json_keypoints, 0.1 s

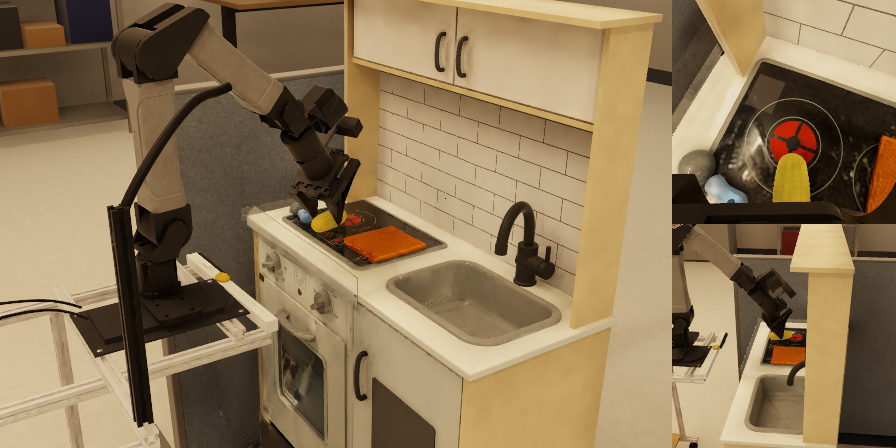R 344 62 28, 56 25 -79, 39 -92 -1, 53. Camera -341 -1091 560, 48 79 -38, 85 -53 -1
{"arm": {"points": [276.7, 32.5, 123.3, 329.6, 95.5, 28.7, 358.0, 28.4, 27.9]}}

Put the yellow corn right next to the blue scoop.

{"arm": {"points": [274.3, 31.6, 118.0, 326.6, 92.6, 21.8, 353.7, 25.3, 21.2]}}
